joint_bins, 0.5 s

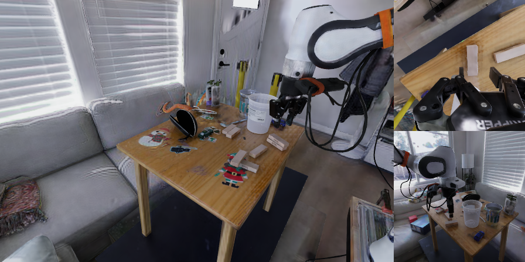R joints -9 -22 -1 -137 -1 116 25, 421 -82 91, 0 -1 -100, 56 83 -1, 52. Camera 336 588 404, 48 -72 -50, -82 -57 2

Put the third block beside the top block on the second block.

131 134 123 112 128 150 114 151
